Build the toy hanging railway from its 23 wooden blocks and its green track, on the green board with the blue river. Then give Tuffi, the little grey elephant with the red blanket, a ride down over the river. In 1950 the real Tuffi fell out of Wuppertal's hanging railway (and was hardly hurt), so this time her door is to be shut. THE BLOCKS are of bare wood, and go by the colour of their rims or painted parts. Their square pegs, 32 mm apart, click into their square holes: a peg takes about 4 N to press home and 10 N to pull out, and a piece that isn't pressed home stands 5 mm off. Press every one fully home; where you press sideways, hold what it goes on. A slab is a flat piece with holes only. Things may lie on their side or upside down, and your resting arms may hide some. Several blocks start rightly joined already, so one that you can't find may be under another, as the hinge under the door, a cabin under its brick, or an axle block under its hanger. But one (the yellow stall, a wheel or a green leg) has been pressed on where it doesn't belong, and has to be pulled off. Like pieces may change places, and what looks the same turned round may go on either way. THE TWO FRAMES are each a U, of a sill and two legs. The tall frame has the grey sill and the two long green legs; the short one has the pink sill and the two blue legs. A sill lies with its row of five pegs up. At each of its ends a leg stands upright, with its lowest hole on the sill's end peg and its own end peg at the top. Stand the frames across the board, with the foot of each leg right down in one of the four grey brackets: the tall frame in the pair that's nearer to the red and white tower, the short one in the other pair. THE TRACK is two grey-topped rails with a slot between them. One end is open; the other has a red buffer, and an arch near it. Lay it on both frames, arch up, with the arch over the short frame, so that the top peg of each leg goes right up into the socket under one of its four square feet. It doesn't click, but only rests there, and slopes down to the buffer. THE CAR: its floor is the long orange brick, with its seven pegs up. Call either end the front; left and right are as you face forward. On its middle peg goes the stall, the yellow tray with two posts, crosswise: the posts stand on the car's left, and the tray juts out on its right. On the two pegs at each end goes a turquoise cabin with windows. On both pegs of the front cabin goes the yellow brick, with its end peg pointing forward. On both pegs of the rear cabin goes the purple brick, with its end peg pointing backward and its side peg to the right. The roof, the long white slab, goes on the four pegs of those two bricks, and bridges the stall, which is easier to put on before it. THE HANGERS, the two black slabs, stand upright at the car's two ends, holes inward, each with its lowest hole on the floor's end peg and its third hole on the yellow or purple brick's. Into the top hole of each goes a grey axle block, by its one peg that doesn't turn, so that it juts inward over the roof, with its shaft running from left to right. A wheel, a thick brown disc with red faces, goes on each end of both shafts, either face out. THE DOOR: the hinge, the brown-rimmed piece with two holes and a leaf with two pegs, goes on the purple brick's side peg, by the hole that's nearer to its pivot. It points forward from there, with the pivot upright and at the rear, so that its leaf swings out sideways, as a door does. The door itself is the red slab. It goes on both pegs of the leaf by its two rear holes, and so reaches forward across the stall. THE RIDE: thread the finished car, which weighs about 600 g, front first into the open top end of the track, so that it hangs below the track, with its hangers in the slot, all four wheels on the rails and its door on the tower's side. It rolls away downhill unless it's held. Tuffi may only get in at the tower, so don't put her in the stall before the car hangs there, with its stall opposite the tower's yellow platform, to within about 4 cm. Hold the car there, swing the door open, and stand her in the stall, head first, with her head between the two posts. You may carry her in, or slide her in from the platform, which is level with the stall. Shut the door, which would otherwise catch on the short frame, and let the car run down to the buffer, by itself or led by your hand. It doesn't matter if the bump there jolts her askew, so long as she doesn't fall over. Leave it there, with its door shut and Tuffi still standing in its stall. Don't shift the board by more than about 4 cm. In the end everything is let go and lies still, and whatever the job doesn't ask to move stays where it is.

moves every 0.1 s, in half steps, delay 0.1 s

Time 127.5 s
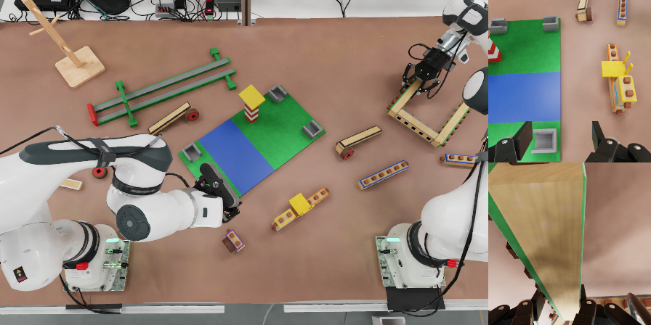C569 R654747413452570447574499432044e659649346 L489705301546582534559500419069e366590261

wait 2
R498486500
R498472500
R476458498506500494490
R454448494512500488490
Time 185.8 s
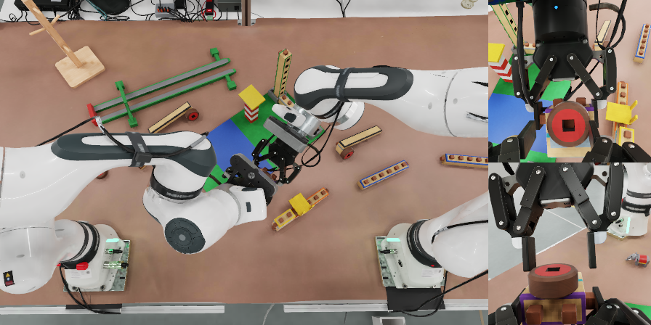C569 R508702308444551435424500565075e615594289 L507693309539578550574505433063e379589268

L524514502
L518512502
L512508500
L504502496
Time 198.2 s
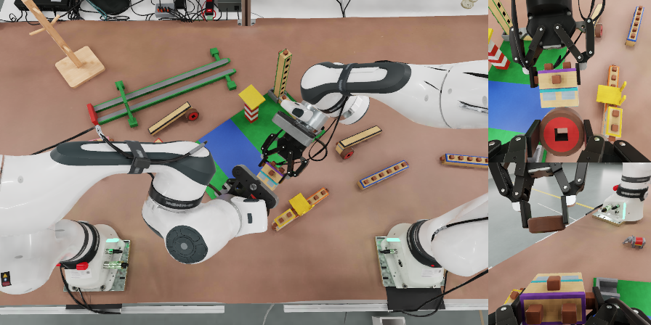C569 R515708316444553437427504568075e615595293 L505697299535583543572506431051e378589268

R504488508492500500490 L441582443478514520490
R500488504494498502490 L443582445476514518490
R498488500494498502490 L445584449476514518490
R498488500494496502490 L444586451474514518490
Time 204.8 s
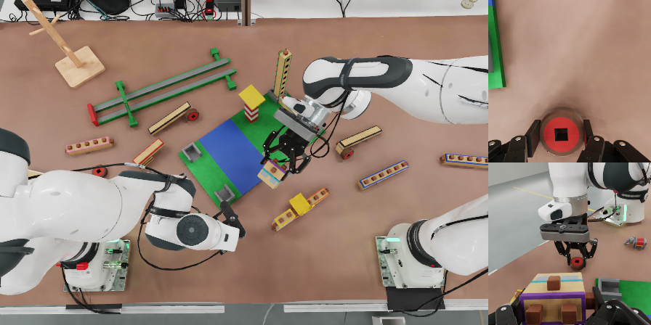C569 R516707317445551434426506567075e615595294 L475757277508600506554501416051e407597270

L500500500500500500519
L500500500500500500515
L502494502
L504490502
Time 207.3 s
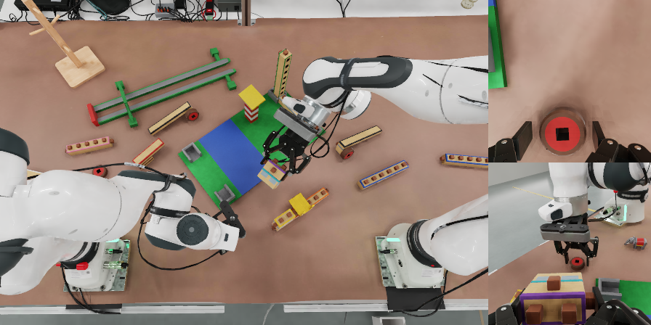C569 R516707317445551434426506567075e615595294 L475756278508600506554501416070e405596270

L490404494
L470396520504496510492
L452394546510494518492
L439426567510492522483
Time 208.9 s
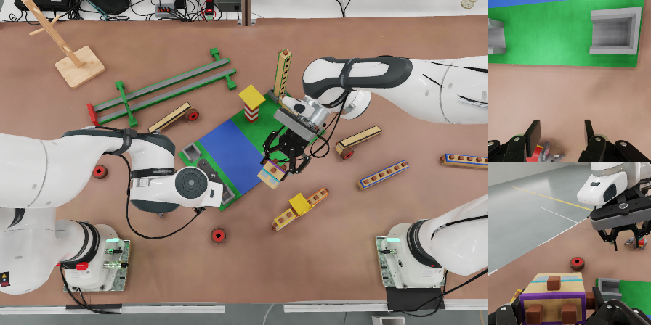C569 R516707317445551434426506567075e615595294 L448738307478597512562523425053e381590273

L453502560494498512500
L443502567492498514500
L457502556494500512500
L455502560490498510500
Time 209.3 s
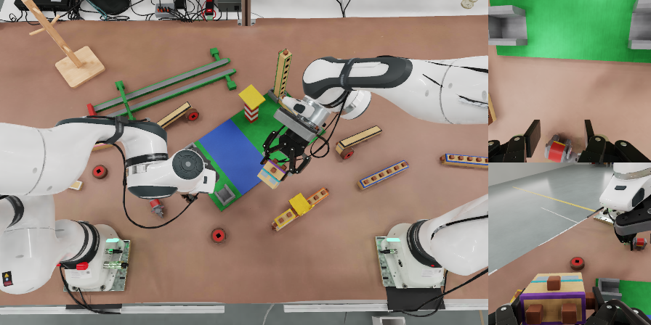C569 R516707317445551434426506567075e615595294 L440738315473596508563524426053e381590275

L451502562488498510500
L443502567486498512500
L459500556488498510500
L459502558486496508500
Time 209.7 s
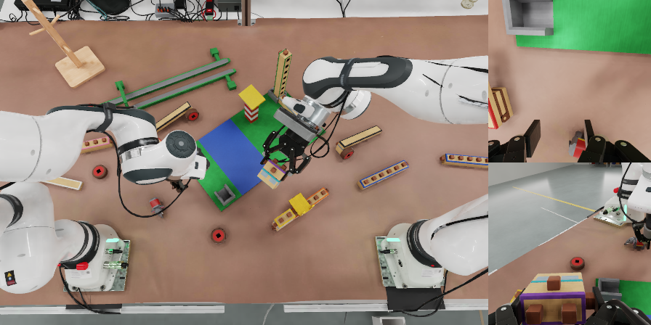C569 R516707317445551434426506567075e615595294 L431738322468595502564523427053e379590277

L455502558484496508500
L447504563480494508500
L461506552482494506500
L459508556480494506500
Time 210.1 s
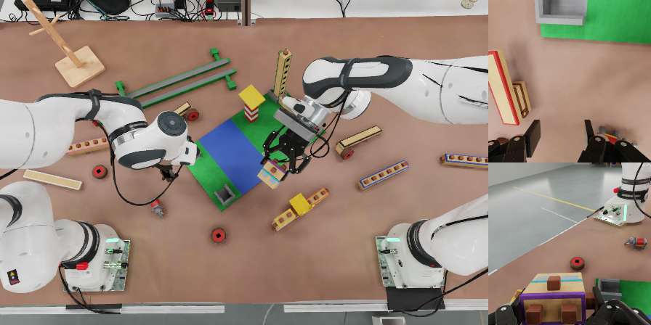C569 R516707317445551434426506567075e615595294 L422737329466594495565520427053e378590279

L457510560476494506500
L449510567472492508500
L463512560478494506500
L461512562476494506500
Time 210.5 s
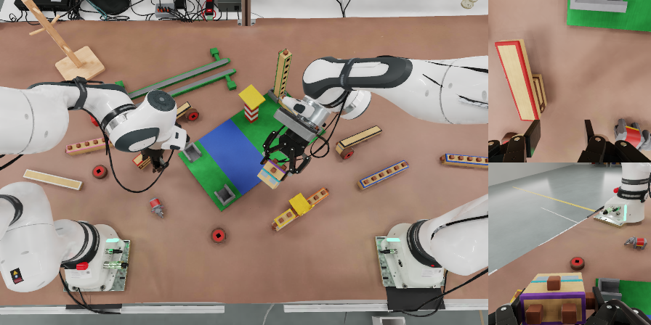C569 R516707317445551434426506567075e615595294 L413737336465592484568513428053e379591282

L465514558474494504500
L465514556472494504500
L478514548480496504500
L482522540484498504500
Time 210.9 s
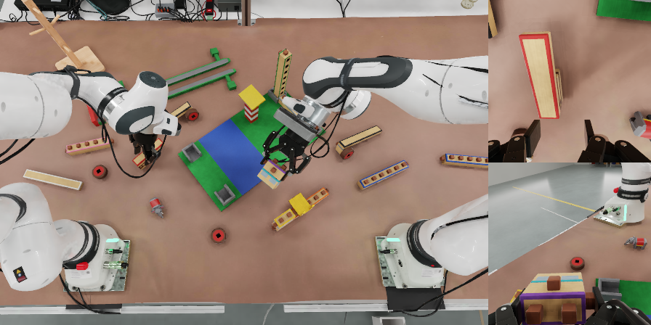C569 R516707317445551434426506567075e615595294 L405737342466590472571505430053e383592286

L488528528488498502500
L490530522488500502500
L490530522488498502500
L496524522490500502500
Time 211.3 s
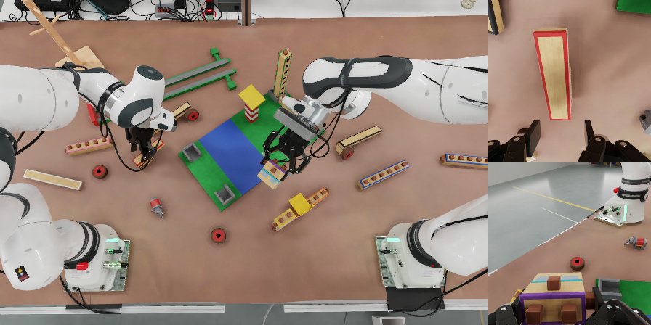C569 R516707317445551434426506567075e615595294 L402739344465588467572502430053e387594289

L500522520494500502500e532518532
L502524516e528516528
L504526510
L504528510
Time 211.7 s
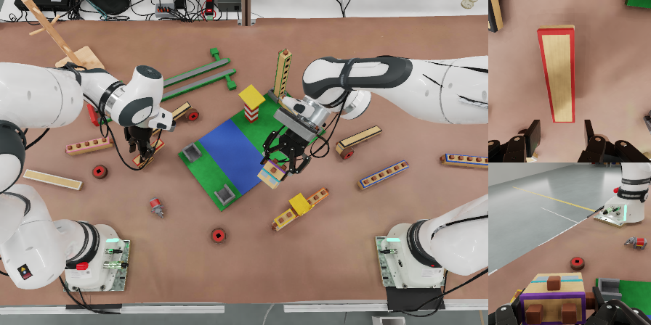C569 R516707317445551434426506567075e615595294 L400741344465587464572501431053e389595292

L504530510
L506528510
L508526510
L508522510
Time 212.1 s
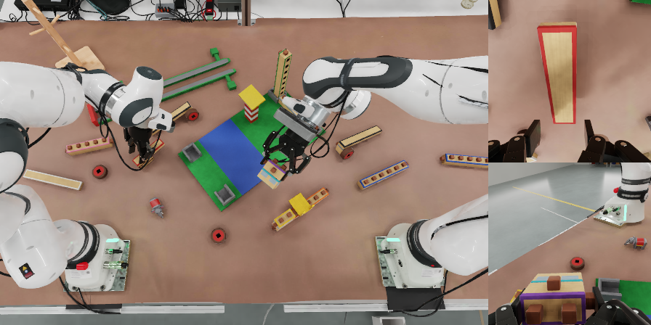C569 R516707317445551434426506567075e615595294 L399742344465586464572501431053e390595292

L508520512
L510520512
L508518510
L508514508
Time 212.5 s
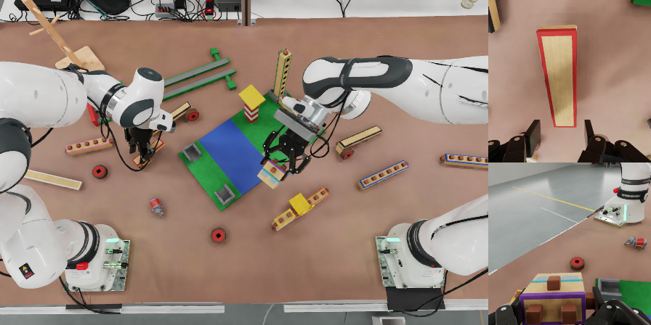C569 R516707317445551434426506567075e615595294 L399744344465586464572501430053e391595293

L506508508
L506502508
L504496506
L502494502
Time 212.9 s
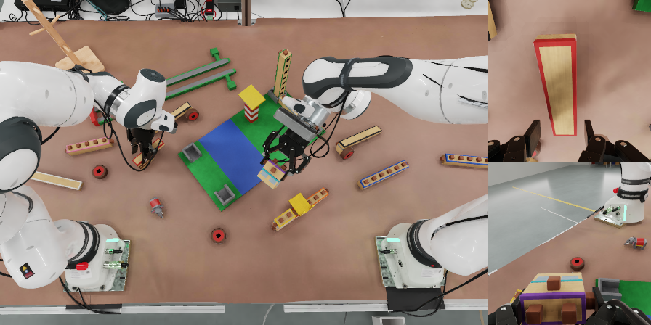C569 R516707317445551434426506567075e615595294 L400746345464586464571501430053e393597295

L500494498
L498496494
L498496494
L498496494
L498496494
L498496494
L500496494
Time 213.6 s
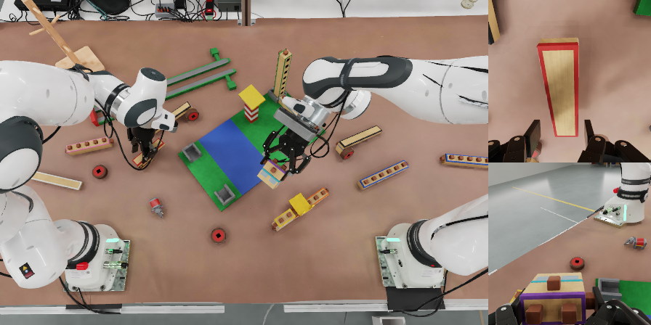C569 R516707317445551434426506567075e615595294 L400745346464586464572501430053e393597295

L500496496
L500496496
L500496498
L500502496
L500508494
L498512492
L498518490
L496524490
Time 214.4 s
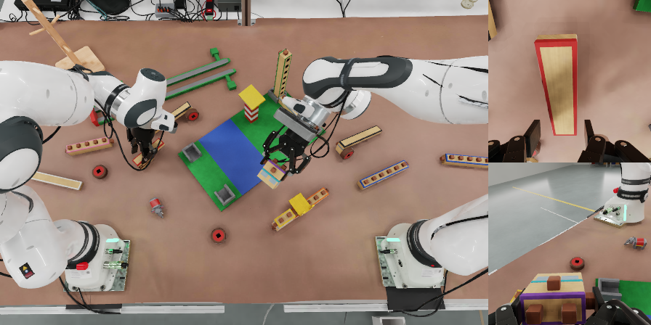C569 R516707317445551434426506567075e615595294 L400746345464586463572500430053e393597295

L496530492
L494534494
L492536494
L490538496
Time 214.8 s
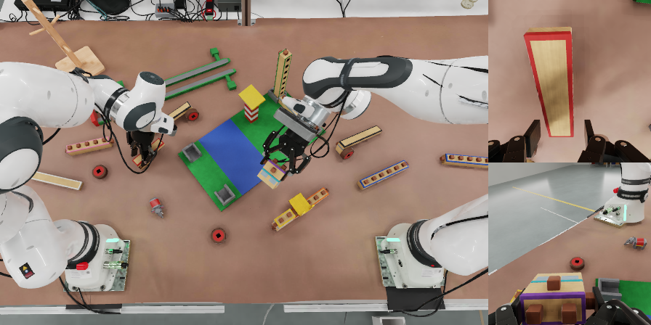C569 R516707317445551434426506567075e615595294 L399747343465586463572500431053e393597295

L490540498
L490538500
L490538500
L492534502
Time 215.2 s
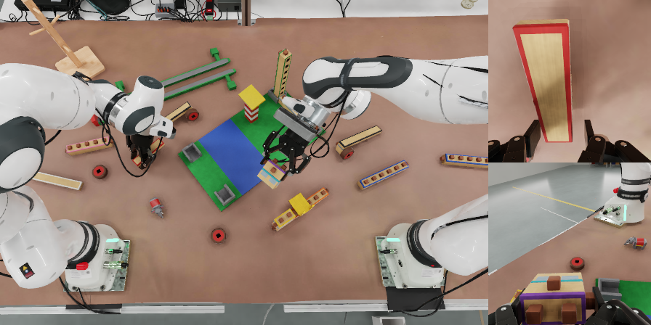C569 R516707317445551434426506567075e615595294 L398750341465586463572499431053e394597295

L492532502
L494528504
L494526504
L496524506500500500490
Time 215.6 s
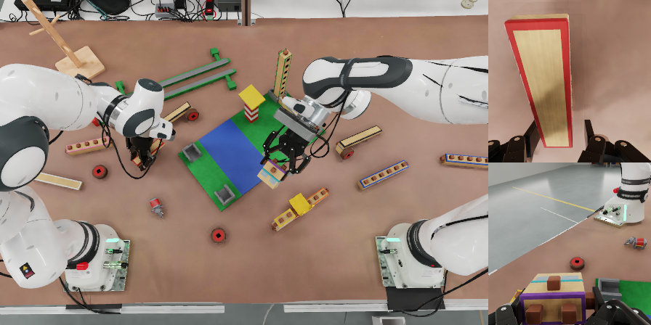C569 R516707317445551434426506567075e615595294 L398752340465586463572499431053e395598296

L496522506500500500490
L496522508502502500490
L496520508
L498518506
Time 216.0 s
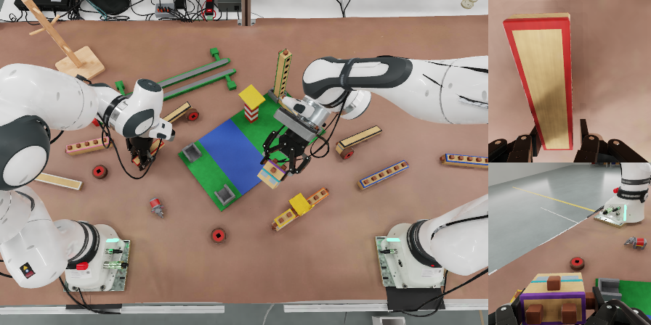C569 R516707317445551434426506567075e615595294 L397753341466586463572499431043e395598297

L498514504
L498508502
hold
L502496504
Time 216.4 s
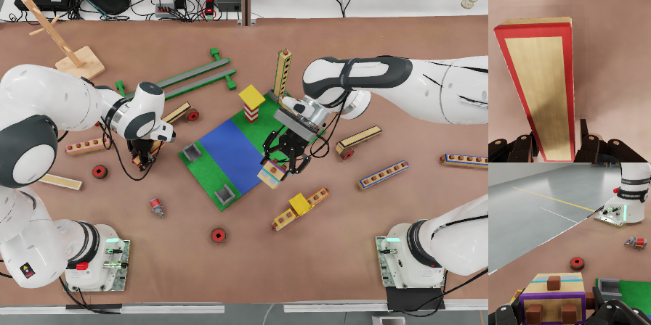C569 R516707317445551434426506567075e615595294 L397755341465586464571500430043e397599298

L502494504
L502494504500498500493
L502494502500498500493
L502494502500500500493
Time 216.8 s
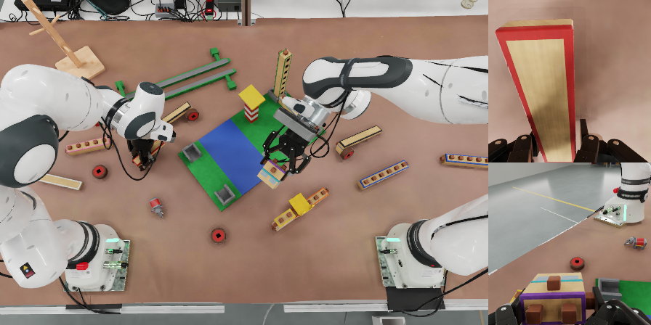C569 R516707317445551434426506567075e615595294 L397755341465586464571500430040e397599298

L500496498
L500496498
L500496496
L500496496
L500496496
L500496496
L500496498
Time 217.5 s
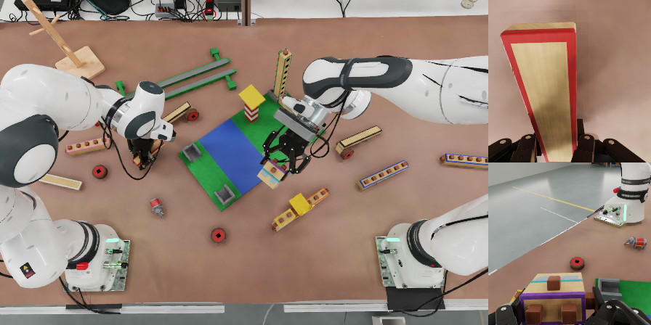C569 R516707317445551434426506567075e615595294 L397755341465586464572500430036e397599298

L500496498500500500492
L502496500500500500492
L502496500500500500492
hold
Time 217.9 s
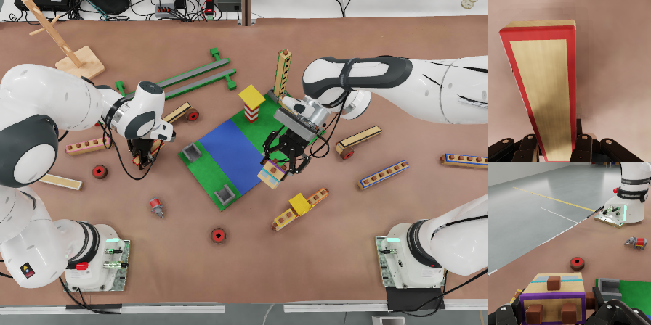C569 R516707317445551434426506567075e615595294 L397755341465586464572500430032e397599298

hold
hold
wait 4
L500502500500500500468
hold
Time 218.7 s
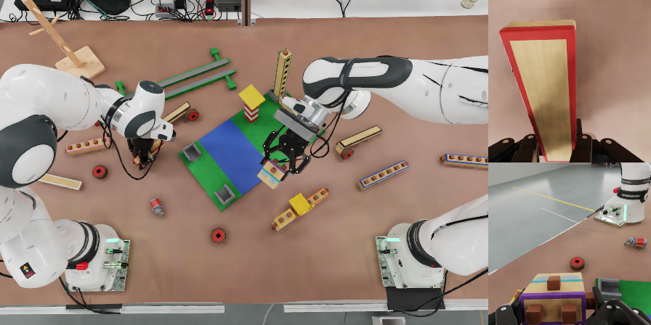C569 R516707317445551434426506567075e615595294 L397755341465586464572500430032e397599298

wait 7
L498498500
L498496500
L498488500
L498482500
L498472500
L498464502
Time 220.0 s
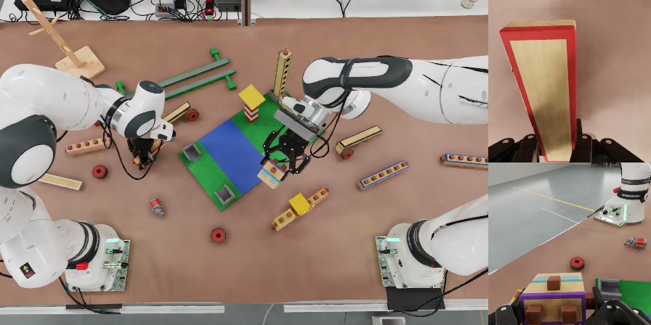C569 R516707317445551434426506567075e615595294 L397754341465586463572499430032e396599298

L498462502
L496462504
L494472504
L490482504
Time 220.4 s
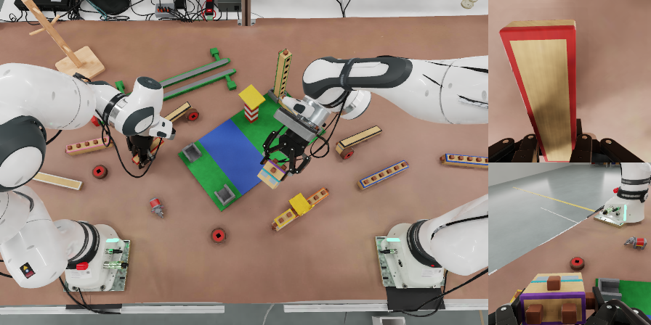C569 R516707317445551434426506567075e615595294 L398750341466586462572498431032e394597296

L488488504
L486492504
L486494504
L486494504
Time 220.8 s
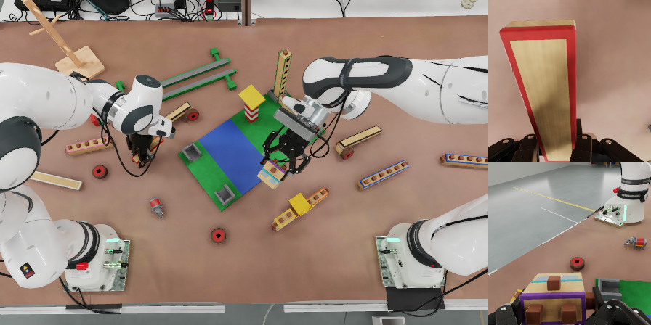C569 R516707317445551434426506567075e615595294 L399749341467586462572498431032e393597295

L490494502
L494496500
L498496498
hold
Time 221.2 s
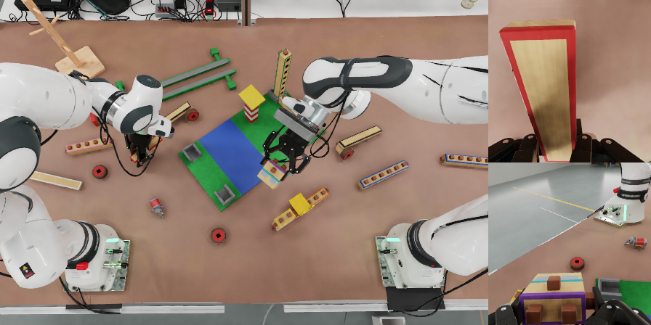C569 R516707317445551434426506567075e615595294 L397748342465586463571499430032e392596295

hold
hold
hold
hold
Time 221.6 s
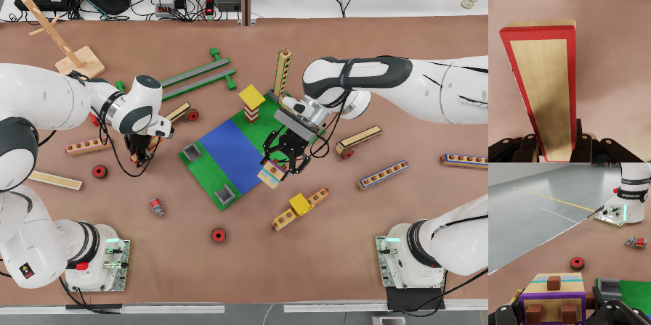C569 R516707317445551434426506567075e614595294 L397748341465586464572500430032e392596294

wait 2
R496504504500498496490 L500484502
R492506508500494492490 L502466502
R482516518500488486490 L520446496506506496490
R476526528500482480490 L542434490510512490490
R472532536500478476490 L566434483516520486490
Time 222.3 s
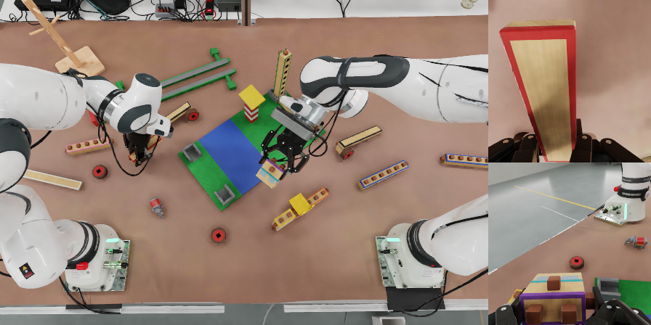C569 R515707318447553434425507566075e613596296 L398744341464587465570501429032e389595292

R468534538498476474490 L580438471520526482490
R474528532496478478490 L570454471518522486490
R478524530496480482490 L574462469518524484490
R484520530496482484490 L576466475518526484490
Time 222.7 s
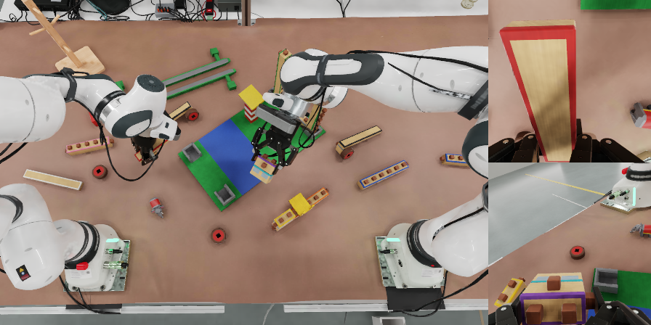C569 R510712322458558430421515559075e607601303 L408735339466591477562503422032e379591283

R490514526498484486490 L570474481516524486490
R492510524498486486490 L576470479518526486490
R492508524498486488490 L582468479520528486490
R496506520498488488490 L578470479518526486490
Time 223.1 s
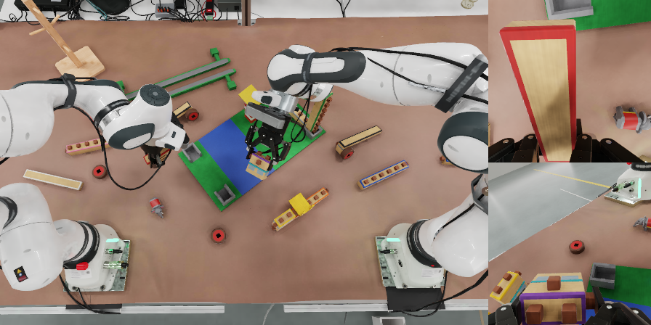C569 R506715326465559428418519555075e602606309 L418731335470595489552506415032e373590277

R500504516498490490490 L582466477518526486490
R506502510498492492490 L584464477518526488490
R510498506500494494490 L578466481518526488490
R512496504500494494490 L582462479518526490490
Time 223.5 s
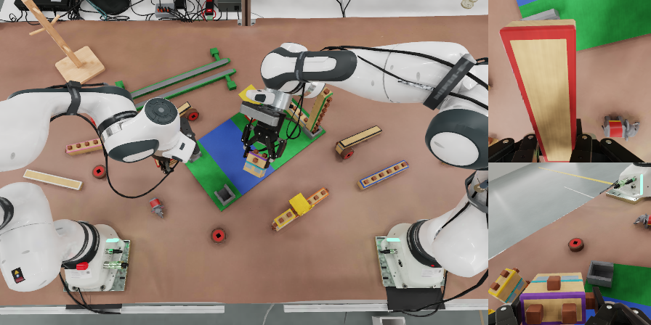C569 R505716328468560426417521553075e599609312 L429726332474597501541512409032e368589273

R514494502500496494490 L586462479518528490490
R514494502500496494490 L582462479518526492490
R510494502500496494490 L586460481520528492490
R508494502 L590456483520528492490
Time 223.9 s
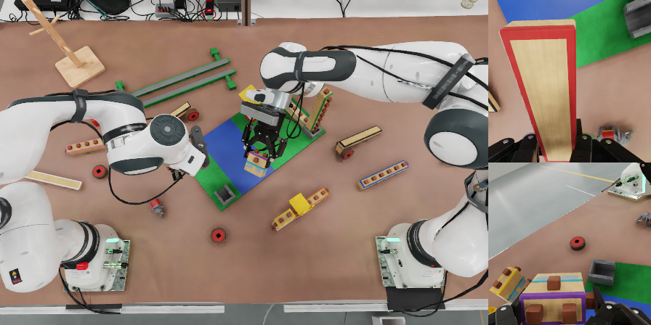C569 R505716328470560426417522551075e599610312 L440720328479597513529519406032e366589270

R504496502 L590456485518528494490
L594454485518528496490
L596454485520528496490
L592458485520526498490
